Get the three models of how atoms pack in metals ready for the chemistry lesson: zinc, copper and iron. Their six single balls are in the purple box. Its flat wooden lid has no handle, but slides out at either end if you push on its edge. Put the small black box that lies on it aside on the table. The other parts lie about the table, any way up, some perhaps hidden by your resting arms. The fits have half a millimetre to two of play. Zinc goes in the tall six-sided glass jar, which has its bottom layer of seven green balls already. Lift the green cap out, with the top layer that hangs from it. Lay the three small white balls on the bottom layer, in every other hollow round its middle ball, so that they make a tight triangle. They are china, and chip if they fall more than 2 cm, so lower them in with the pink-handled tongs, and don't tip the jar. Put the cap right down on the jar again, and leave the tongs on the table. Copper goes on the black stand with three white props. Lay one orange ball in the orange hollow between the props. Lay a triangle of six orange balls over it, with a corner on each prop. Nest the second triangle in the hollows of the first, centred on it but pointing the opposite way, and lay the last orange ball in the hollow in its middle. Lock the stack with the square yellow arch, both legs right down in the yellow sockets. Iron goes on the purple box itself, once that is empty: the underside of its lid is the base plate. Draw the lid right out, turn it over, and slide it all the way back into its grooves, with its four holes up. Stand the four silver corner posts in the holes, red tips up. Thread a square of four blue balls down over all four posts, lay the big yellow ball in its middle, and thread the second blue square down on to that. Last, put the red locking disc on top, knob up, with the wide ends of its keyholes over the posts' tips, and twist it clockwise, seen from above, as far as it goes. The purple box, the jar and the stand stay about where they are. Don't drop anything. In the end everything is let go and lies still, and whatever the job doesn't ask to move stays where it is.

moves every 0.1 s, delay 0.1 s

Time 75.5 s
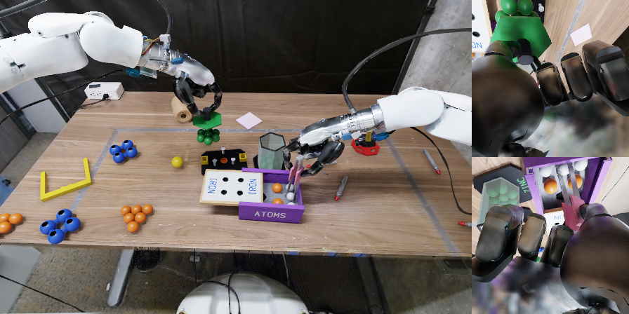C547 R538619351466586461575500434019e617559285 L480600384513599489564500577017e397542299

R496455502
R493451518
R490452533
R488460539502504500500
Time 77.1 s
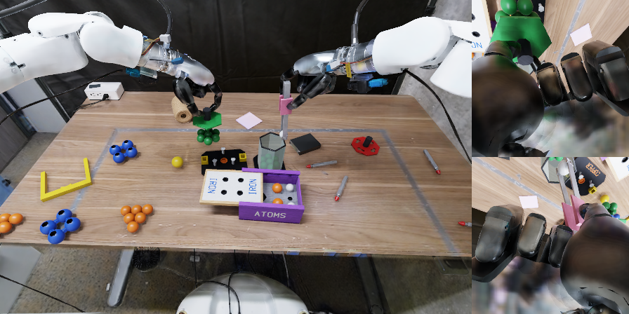C547 R531589382455589498505501400019e623550281 L480600384513599489564500577017e397542299

R491504511501518504500
R491509507501518504500
R493511504500516504500
R492510498499510503500
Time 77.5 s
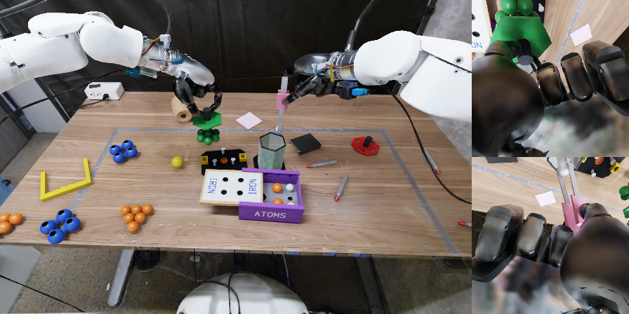C547 R529591386452587510483502402019e620556284 L480600384513599489564500577017e397542299

R495509498500507501500
R497508499500505501500
R497509498499504501500
R498508498500505501500
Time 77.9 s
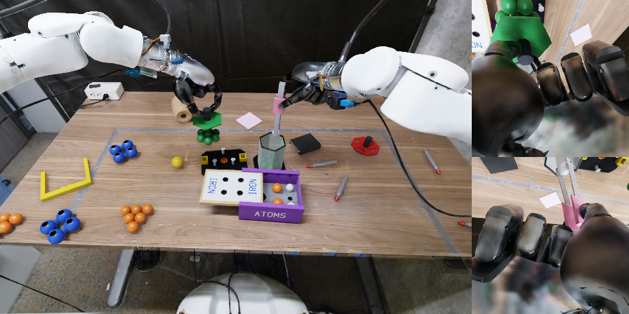C547 R529595386452587514474501403019e616561285 L480600384513599489564500577017e397542299

R497507498500505501500
R496508497500504501500
R497505498
R498502498
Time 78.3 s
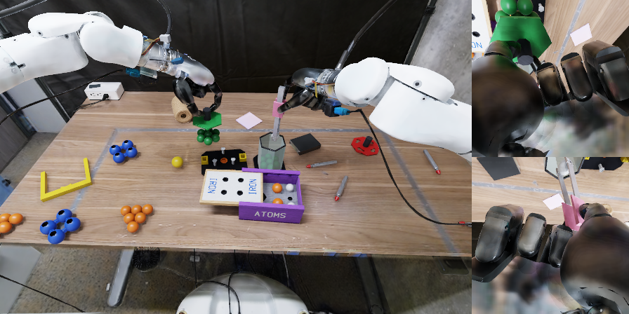C547 R528597385452586517468501405019e614564285 L480600384513599489564500577017e397542299

hold
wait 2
R500512498
R501524496
R503534493
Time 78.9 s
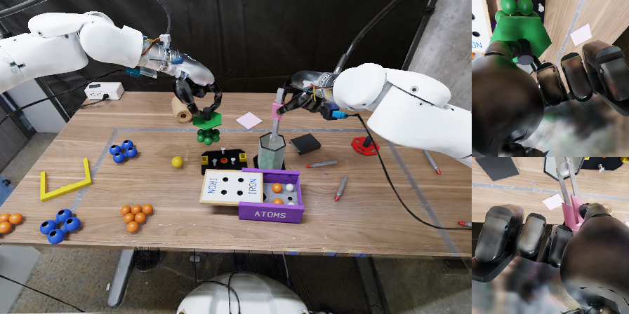C547 R528601385452586518469502405019e614566283 L480600384513599489564500577017e397542299

R504534493
R504523495
R503519497
R502517499
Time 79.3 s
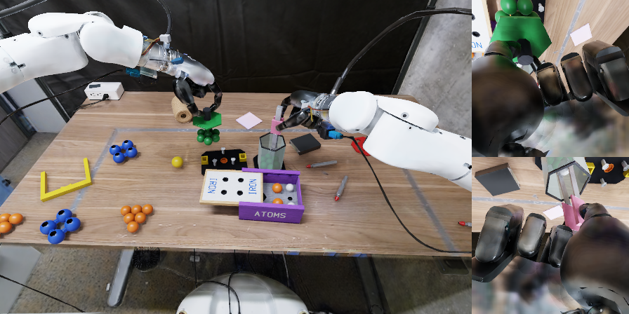C547 R528610383452586518469502405019e614569279 L480600384513599489564500577017e397542299

R503519498
R502514498
R501511499
R501509500
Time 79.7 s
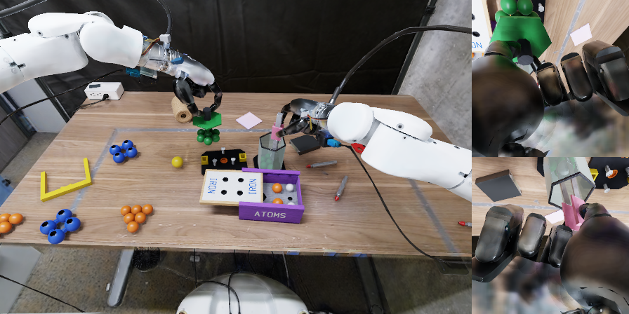C547 R529615383452586518468502405019e614571278 L480600384513599489564500577017e397542299

R500510500
R500509500
R500509500
R500509500
